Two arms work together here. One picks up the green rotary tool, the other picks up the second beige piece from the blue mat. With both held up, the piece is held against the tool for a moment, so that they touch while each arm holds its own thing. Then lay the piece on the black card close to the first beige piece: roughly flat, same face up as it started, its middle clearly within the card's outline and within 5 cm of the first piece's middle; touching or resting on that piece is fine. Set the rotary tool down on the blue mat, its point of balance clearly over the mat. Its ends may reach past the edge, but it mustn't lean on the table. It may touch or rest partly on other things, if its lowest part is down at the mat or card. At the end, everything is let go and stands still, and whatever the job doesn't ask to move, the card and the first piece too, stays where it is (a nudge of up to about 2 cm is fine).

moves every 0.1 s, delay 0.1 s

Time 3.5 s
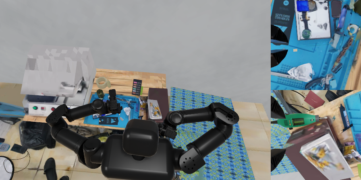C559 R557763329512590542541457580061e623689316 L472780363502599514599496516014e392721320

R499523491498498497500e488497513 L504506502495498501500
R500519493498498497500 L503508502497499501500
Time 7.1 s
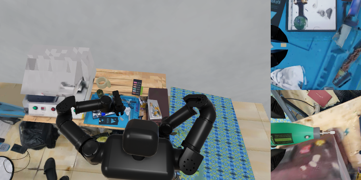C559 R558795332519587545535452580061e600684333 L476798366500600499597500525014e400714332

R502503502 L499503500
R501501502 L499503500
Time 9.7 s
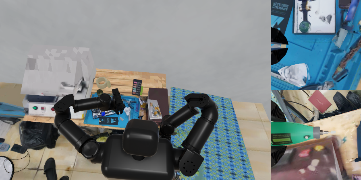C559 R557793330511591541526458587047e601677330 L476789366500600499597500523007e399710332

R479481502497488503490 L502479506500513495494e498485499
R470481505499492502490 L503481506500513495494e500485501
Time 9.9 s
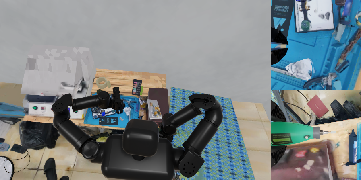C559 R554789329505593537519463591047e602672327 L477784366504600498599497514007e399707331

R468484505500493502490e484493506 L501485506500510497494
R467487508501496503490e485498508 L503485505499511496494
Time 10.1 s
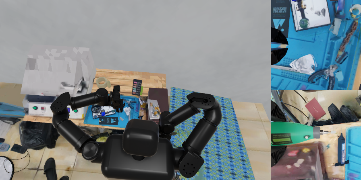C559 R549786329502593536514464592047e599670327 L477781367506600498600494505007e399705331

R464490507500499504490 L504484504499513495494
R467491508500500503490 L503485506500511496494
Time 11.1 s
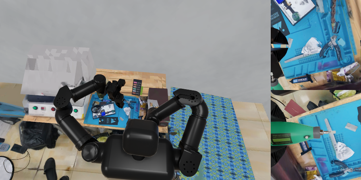C559 R521781337498592540539464585047e583674336 L481766369519597487590477462007e406696337

R477498529503515507490 L503480507500516495494
R480498527503513506490 L503486506500514495494
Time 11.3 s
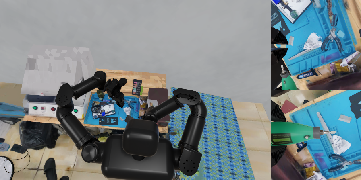C559 R517781342499591541548465580047e583678337 L482762369521596484583474451007e409693339

R486499520502510504490 L503491504499510496494e514492507
R489498516502508504490e500515505 L505499501499505498494e510491504
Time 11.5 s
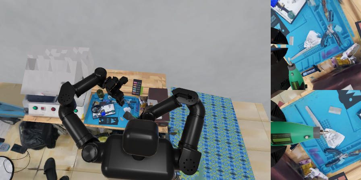C559 R514781346499591542556466575047e582680338 L482759370523596482577471444007e412693341

R490498515502507503490e502516504 L503504502501503500494
R490498513502506503490 L503507499
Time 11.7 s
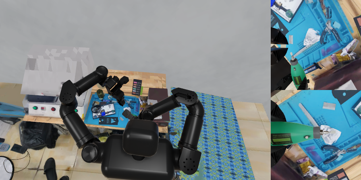C559 R512781349499590543561466572047e582682339 L483759370523595481575470441007e413691341

R491498511502505503490 L504505498499502499494
R495498507501503502490 L503503499e503492500
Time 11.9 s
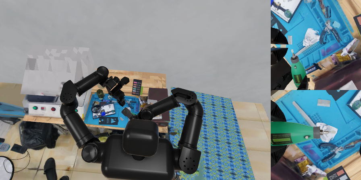C559 R510781351499590544564467569047e581684340 L484761370523595481574470440007e414692342

R497498506501502501490 L502504499e502489499
R497497505501502501490 L500503501
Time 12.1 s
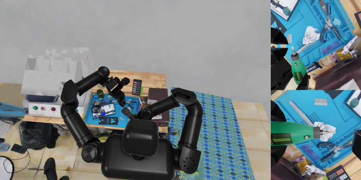C559 R509781352499590544566467568047e581685340 L484762369524595480574469440007e415691342

R496497504 L501505499
R496497505501502501490 L502506498
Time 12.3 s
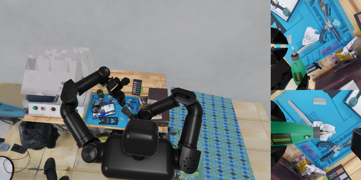C559 R509781353499590544566467567047e581685340 L484762370523595480574469440007e415690342

R496498505e500506501 L502506498
R497498505e501506501 L501505499e501493499
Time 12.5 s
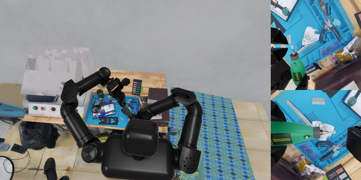C559 R508781353500590544567468566047e581686340 L485764369523595480574470440007e415690342

R498498503 L501503499e500491498
R499497504
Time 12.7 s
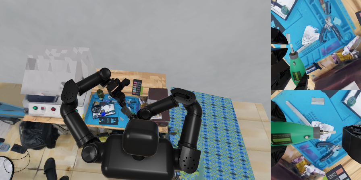C559 R508782353500590544567468566047e581687341 L485765369524595480574469440007e415689342

R499497503
R499497503
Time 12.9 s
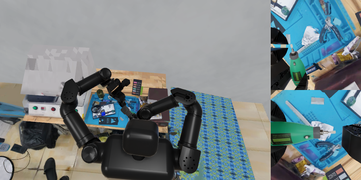C559 R508781353500590544568468566047e581687341 L485765369523595480574469440007e415689342

R499497503
R500498502
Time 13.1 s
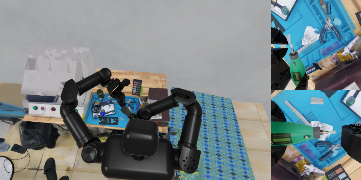C559 R508781354500590544568468566047e581687341 L485765369523595480574469440007e415689342

hold
hold
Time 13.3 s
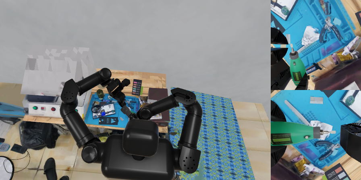C559 R508781354500590545568467566047e581687340 L485765369523595480574469440007e415688342

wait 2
L502505502
L504509503
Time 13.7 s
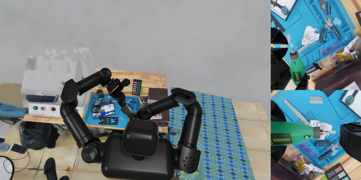C559 R508781354499589545568467566047e581687340 L485765369523595480574469440007e415689342

L503508502
L502507501
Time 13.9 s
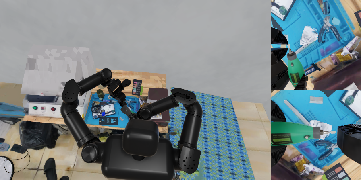C559 R508781354499589545568467566047e581687340 L486767370523595480574470439007e416690342

L502507501
L502507500e502497500
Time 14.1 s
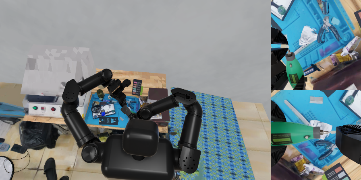C559 R508781354499589545568467566047e581687340 L486768370523595480574470439007e416690343

L502505500e502494500
L500503500
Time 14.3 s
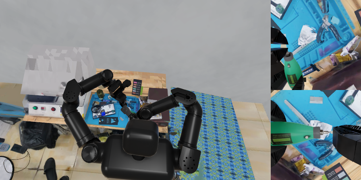C559 R508781354499589545568467566047e581687340 L487769370524595480574469440007e417690343

L500503499
L500504499
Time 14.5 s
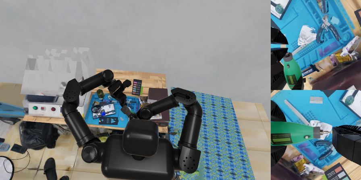C559 R508781354499589545568467566047e581687340 L487770370524595480574469440007e417689343

L500504499
L500504498
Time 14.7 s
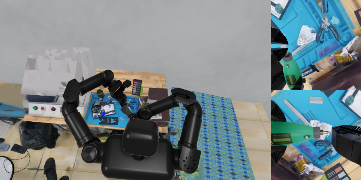C559 R508781354499589545568467566047e581687340 L487770370523595480574470440007e417689343

L500504498e500495499
L500503498e501494499
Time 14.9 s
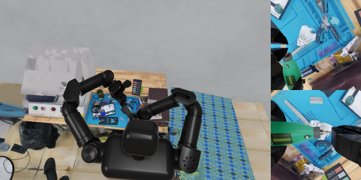C559 R508781354499589545568467566047e581687340 L487771370524595481574470440007e417689343

L499501498
hold
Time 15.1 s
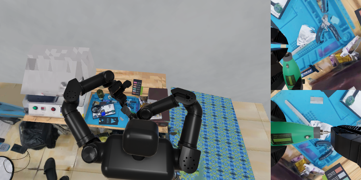C559 R508781354499589545568467566047e581687340 L487771370524595480574469440007e417688343

hold
hold
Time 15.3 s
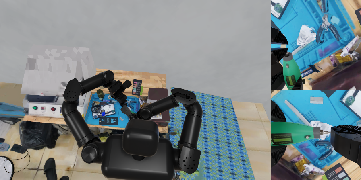C559 R508781354499589545568467566047e581687340 L487771370523595480574469440007e417688343

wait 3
R502501499501501500490 L498497503
R504502497 L496493506
R504504496498503501490 L488493505501496501494
